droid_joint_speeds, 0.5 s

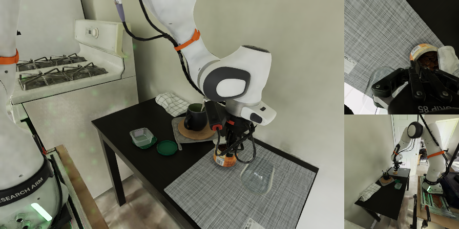R joints -14 26 -11 -120 8 146 14, 528 -249 80, 0 0 -100, 71 70 0, 10. Camera 88 -437 497, 57 63 -52, 75 -67 1

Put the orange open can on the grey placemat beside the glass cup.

[0.00, -0.01, 0.00, 0.00, 0.01, -0.01, -0.02, 0.65]
